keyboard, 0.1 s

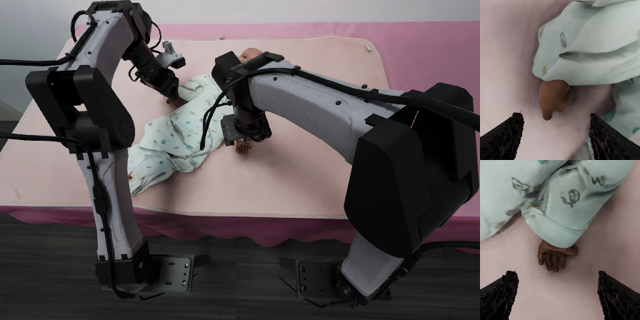R 3 483 282, -6 99 13, 97 3 23, 69. L -240 494 462, 11 99 11, 82 -2 -57, 57. Camera 552, -2 91 41, 100 2 0

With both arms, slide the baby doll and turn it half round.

R> f8 s1 L> d1 f6 w1 x1
